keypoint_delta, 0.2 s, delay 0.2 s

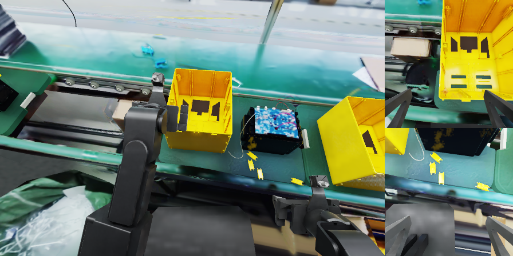R 275 513 53, 1 83 56, 100 0 -2, 99. L -85 426 283, 7 77 63, 99 0 -10, 99. Base. Camera 667, -1 88 48, 100 1 0

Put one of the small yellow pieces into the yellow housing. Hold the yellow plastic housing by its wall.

R500500500 L500500500 B520500503
